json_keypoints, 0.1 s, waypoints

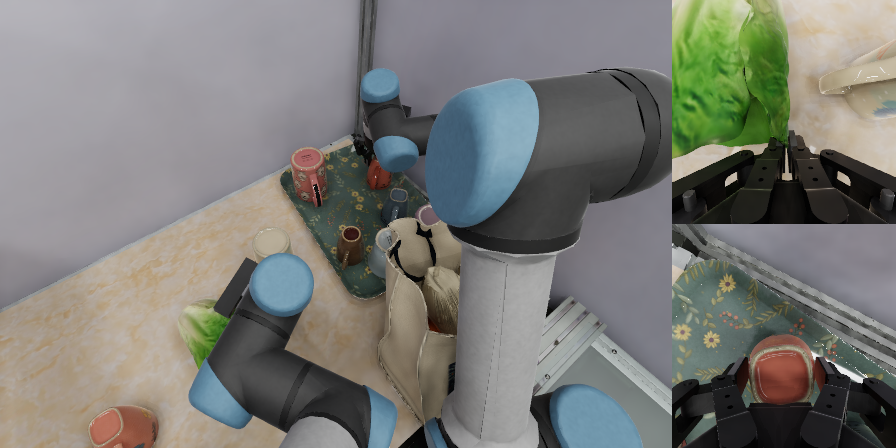R 640 -507 70, 12 -23 -97, -88 -47 1, 58. L 431 -47 91, 29 7 -96, 48 -88 8, 3. Camera 150 1 757, 48 -35 -81, -60 -80 0
{"right": {"points": [626.2, -479.1, 186.0, 674.6, -488.8, 69.9, 605.8, -525.3, 70.3]}, "left": {"points": [396.9, -55.1, 206.1, 436.7, -57.2, 92.3, 425.9, -37.3, 90.4]}}

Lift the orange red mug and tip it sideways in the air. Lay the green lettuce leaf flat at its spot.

{"right": {"points": [625.7, -480.5, 185.9, 657.0, -498.7, 70.0, 623.4, -516.6, 70.0]}, "left": {"points": [405.7, -54.0, 180.5, 445.3, -54.7, 66.8, 435.8, -37.1, 65.2]}}
